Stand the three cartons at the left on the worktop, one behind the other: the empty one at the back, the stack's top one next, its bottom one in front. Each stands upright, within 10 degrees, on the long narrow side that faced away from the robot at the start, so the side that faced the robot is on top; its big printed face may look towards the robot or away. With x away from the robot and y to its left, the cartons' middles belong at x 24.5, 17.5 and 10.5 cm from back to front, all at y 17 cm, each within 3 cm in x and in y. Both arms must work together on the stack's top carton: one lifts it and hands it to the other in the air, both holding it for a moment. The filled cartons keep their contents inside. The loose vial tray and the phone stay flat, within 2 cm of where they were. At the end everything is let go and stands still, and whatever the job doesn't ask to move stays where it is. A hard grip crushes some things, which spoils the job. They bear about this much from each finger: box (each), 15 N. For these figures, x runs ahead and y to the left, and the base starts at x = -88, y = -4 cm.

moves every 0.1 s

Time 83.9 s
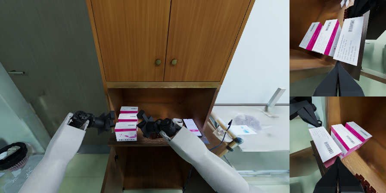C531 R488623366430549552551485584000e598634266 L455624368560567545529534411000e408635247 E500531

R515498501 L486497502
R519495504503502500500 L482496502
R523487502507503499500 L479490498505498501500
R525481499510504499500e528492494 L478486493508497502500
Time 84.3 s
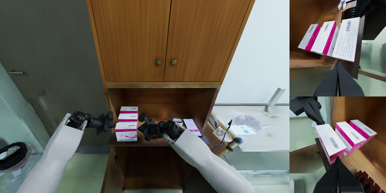C531 R490624362428548549549485586000e603634263 L454623365562565544527535410000e407636245 E500531

R527476493513504499500e533492489 L478483485511497502500
R528473487515504499500 L481480479513497502500
R525472482514504500500 L482482473511497501500
R522479482511504499500 L483487473508497502500
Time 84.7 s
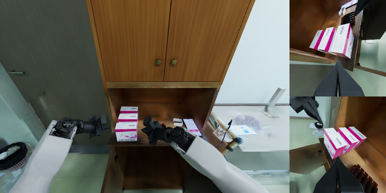C531 R495617352427541555549474584000e613633257 L450616356562558553527547416000e405638234 E500531

R520483487509504499500 L484490479506497502500
R518484493507504499540 L485492484504497502540
R517485496505504500540e516494494 L485494488502497501540
R516486499505504500540e515493496 L485494490502497502540
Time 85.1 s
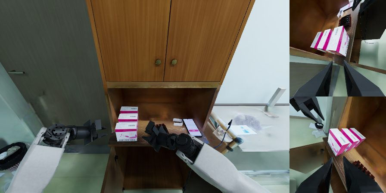C531 R498615344427539556549471582035e618633252 L448614348562556555527550418036e403639226 E500531

R516487501505504499540 L485494493502496502540
R513488502505504499540 L486495495501497502540
R512489503504504499533 L487495496501497502532e491495492
R512489504504504499516 L486495497502497502516
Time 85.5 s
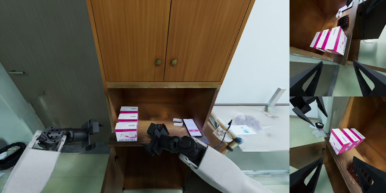C531 R499614340427539557548470582086e621632251 L447613344563556554527550417086e402639223 E500531

R513489505504504500506 L486494497502497502506
R512488504504504500500e512492501 L486495498502496501500
R512489506504505500500e512490503 L488495499502497501500
R511489510505504499500 L489495502502497502500
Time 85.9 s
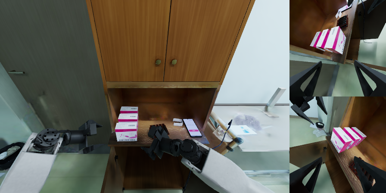C531 R500615338428540557549471582088e624631250 L446613342562556554527550418088e401639220 E500531

R510487513505504499500 L489496504502497502500
R510487513505504500500 L489495505502496502500
R509488512505504500500 L489495505502496502500
R509489512504504500500 L489495505502497501500
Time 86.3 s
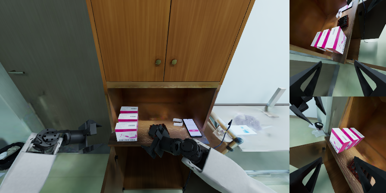C531 R501614339428539558550470581088e624630250 L446612342562556556528551418088e401639220 E500531

R506492508503502500500 L492497503
R505494505 L495498502
R503497503 L498499501
R502498502 L498500501
